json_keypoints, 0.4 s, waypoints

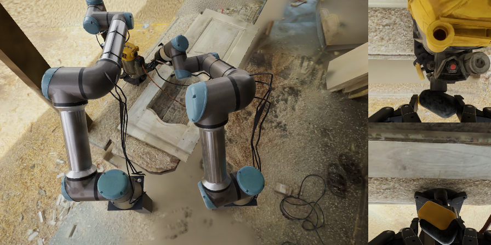R 673 166 159, 29 56 -77, -88 47 1, 58. L 788 380 155, -5 -5 -100, -88 47 2, 57. Camera -176 13 1084, 46 -3 -89, -3 -100 1
{"right": {"points": [638.4, 98.4, 251.4, 707.6, 148.0, 158.4, 639.1, 184.2, 159.1]}, "left": {"points": [793.1, 385.6, 275.1, 753.3, 397.9, 156.1, 821.8, 361.7, 154.7]}}

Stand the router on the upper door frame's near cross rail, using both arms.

{"right": {"points": [638.7, 97.6, 288.7, 691.1, 157.5, 197.0, 658.2, 174.8, 197.0]}, "left": {"points": [792.4, 385.6, 313.1, 772.5, 388.4, 193.4, 804.9, 371.3, 193.2]}}
